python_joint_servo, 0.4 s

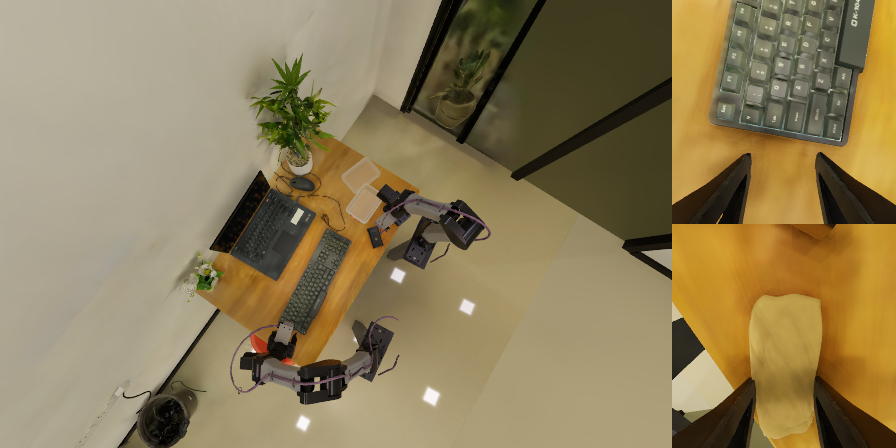R joints -15 78 27 -42 1 -83, 150 -294 16, -5 -2 -100, 93 -37 -4, 42. L joints 28 121 80 -63 24 108, 317 341 41, -1 -46 -89, -97 -19 11, 48. Camera 259 74 1307, 8 -17 -98, -89 -46 1
right.servo_j([-0.256, 1.357, 0.479, -0.732, 0.025, -1.444])
right.gripper.move(0.042)
left.servo_j([0.483, 2.108, 1.389, -1.101, 0.412, 1.887])
left.gripper.move(0.048)

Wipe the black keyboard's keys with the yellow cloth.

right.servo_j([-0.254, 1.340, 0.472, -0.717, 0.005, -1.461])
right.gripper.move(0.034)
left.servo_j([0.483, 2.095, 1.416, -1.111, 0.412, 1.890])
left.gripper.move(0.049)
